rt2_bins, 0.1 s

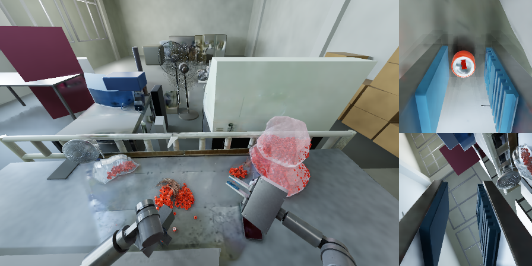R 352 -121 276, 69 73 -6, -45 36 -81, 18. L 238 155 18, 1 0 -100, -86 50 -1, 22. Base. Camera 55 -1 727, 80 0 -61, 1 -100 0

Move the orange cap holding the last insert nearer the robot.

0 128 128 128 128 128 128 191 128 128 146 128 128 128 180 128 128 128
